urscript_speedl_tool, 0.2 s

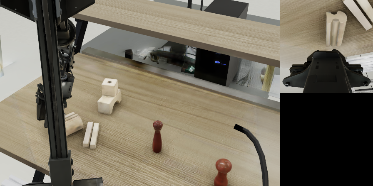R -187 456 590, -27 94 -22, 65 1 -76, 21. Camera 502, 0 56 83, 100 0 0

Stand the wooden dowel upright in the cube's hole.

speedl(in_tool([0.030, 0.004, -0.005, 0.01, 0.00, 0.01]), a=5)
rq_move(143)
